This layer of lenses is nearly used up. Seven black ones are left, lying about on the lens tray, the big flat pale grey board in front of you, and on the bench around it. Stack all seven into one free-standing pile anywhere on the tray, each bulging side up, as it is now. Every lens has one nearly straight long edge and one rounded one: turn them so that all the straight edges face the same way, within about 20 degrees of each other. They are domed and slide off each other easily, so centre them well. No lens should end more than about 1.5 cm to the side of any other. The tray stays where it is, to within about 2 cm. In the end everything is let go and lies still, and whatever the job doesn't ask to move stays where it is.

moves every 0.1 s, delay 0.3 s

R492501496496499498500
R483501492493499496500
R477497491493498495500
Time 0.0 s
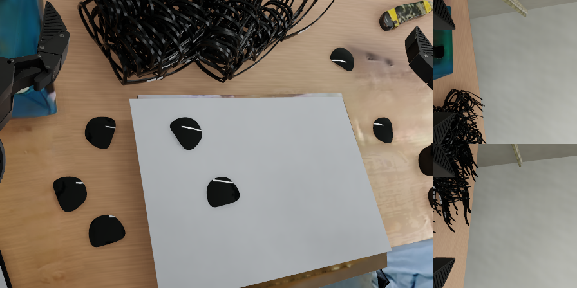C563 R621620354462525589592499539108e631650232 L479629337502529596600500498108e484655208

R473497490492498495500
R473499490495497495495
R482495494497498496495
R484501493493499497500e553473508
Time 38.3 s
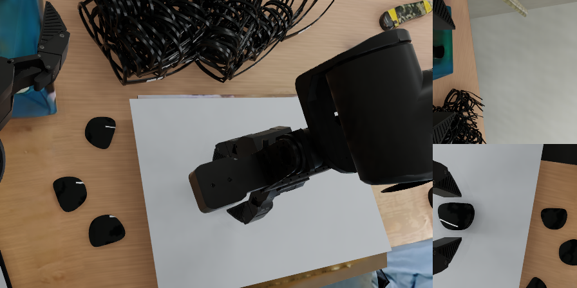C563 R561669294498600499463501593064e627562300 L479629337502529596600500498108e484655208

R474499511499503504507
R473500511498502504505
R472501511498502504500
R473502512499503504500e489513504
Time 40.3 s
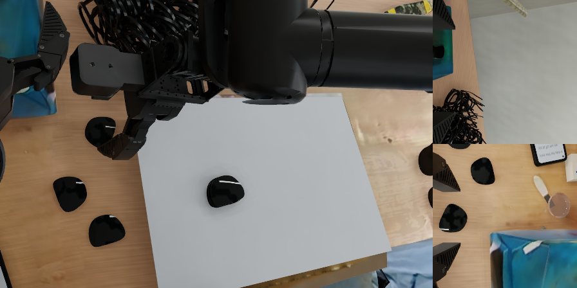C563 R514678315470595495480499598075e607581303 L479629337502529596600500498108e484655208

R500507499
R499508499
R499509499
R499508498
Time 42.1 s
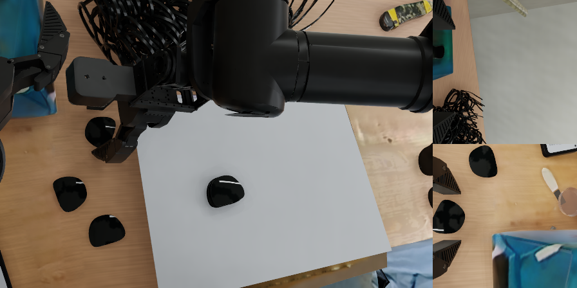C563 R514688315470595494481500598067e607590302 L479629337502529596600500498108e484655208

R500500499500500500484e502506499
R501501498499500500488e502507499
R501499499499500500492
R501496499500500500494
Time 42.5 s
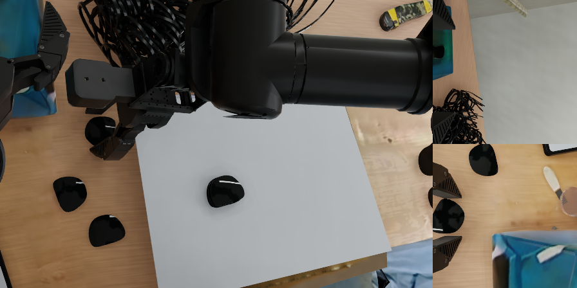C563 R514688315470595494480499598056e607591302 L479629337502529596600500498108e484655208

R501487499500500500494
R501479501500500500494
R499471504501500500504
R499468503
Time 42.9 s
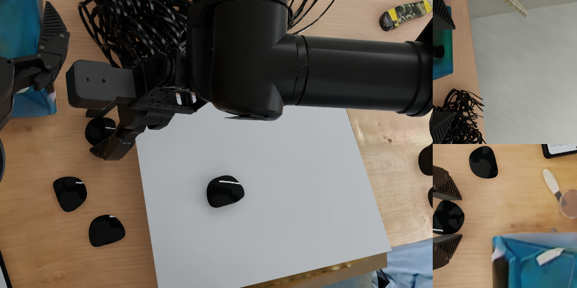C563 R514688314470595493480501598052e607591302 L479629337502529596600500498108e484655208

R502467501501505500500e507496501
R506468500501510501500e510503500
R510473494500511502500
R517477491500511501500
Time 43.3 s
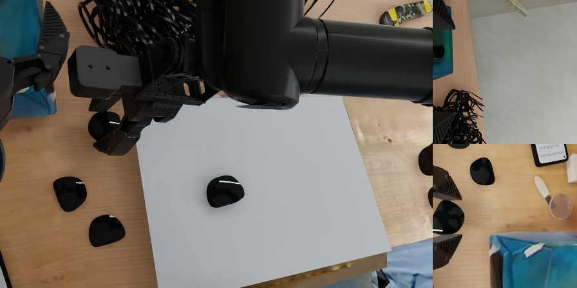C563 R515677314470595494481500598052e609587303 L479629337502529596600500498108e484655208

R521482489500511500500
R522486489500511501500
R523490488499511501500e525496498
R525492488499511500500e527488498
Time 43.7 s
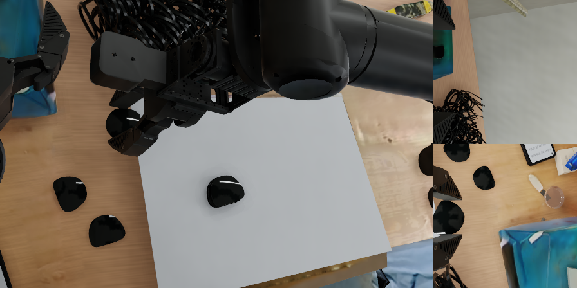C563 R521668312470595500498500600052e614589303 L479629337502529596600500498108e484655208

R528493493502511499500
R527494491501511500500
R528497488500510500500
R528499488501510500500
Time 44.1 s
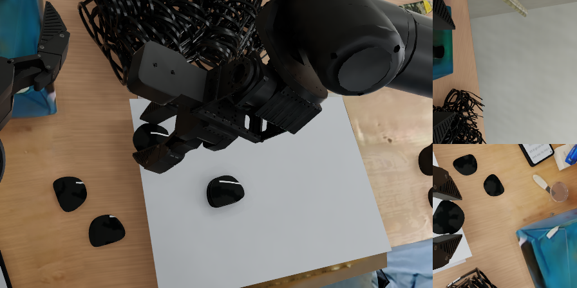C563 R530664306469595504514501599052e624589302 L479629337502529596600500498108e484655208

R527500488501511500500
R527502486500511500500
R527503486500511500500
R527503486500510500500
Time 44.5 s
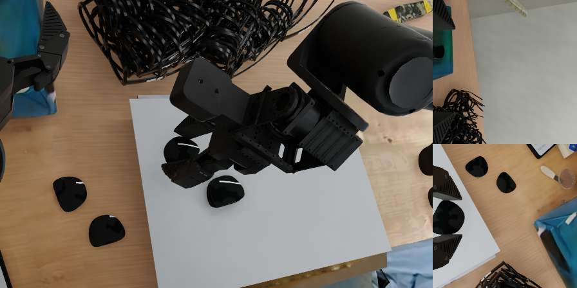C563 R541662302470595510530500595052e636589299 L479629337502529596600500498108e484655208

R526504486500510500500
R523504488500509500500
R517504490499506500500
R513504493500506500500
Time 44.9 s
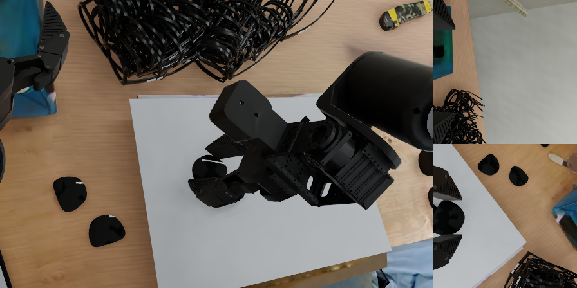C563 R552663297472595514545500589052e647590293 L479629337502529596600500498108e484655208

R511504495501507500500
R510504494500506500500
R506502496500504500500
R505502498500504500500
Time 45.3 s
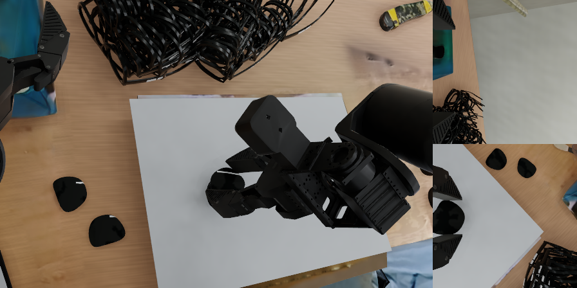C563 R559665294474595517555500584052e654592289 L479629337502529596600500498108e484655208

R505503498500506501500
R506503497500507500500
R504502498500504500500
R502503498500505500500
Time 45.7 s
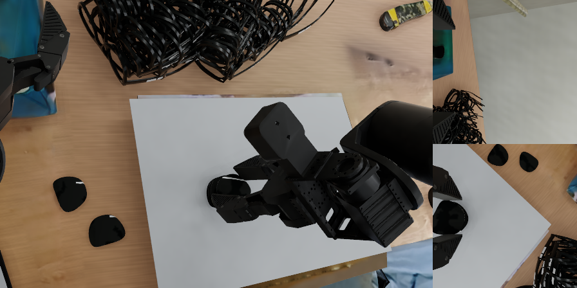C563 R562666293476595519561500579052e657593286 L479629337502529596600500498108e484655208

R502504499501509500500
R501503498501506500500
R500501498
hold
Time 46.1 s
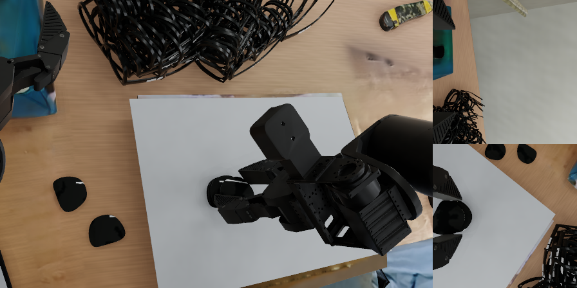C563 R563667292478595521569500572052e658594285 L479629337502529596600500498108e484655208

hold
hold
R496501505
R492504509
R493505506
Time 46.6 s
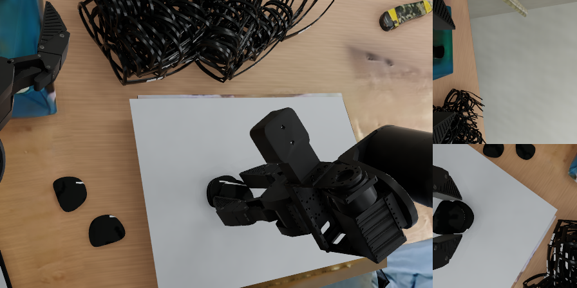C563 R564668292479595522571500570052e658596285 L479629337502529596600500498108e484655208

R497505501
R499505499
R500504500
R499502500500499501514
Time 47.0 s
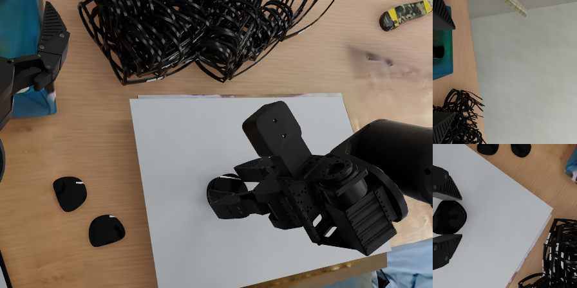C563 R562669294479595523571499570052e656596286 L479629337502529596600500498108e484655208

R499501499500499501506
R500500500500500500512
R500500499499500500508
R500495500499500500510e500492503
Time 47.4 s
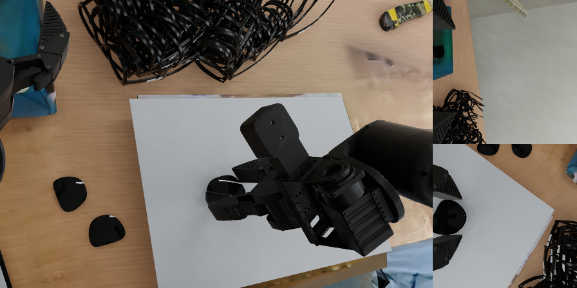C563 R561670294478595522571500570056e656597285 L479629337502529596600500498108e484655208

R500490501500499500507e500490504
R491490502502501500500
R483492501502504501500
R474495499501504502500
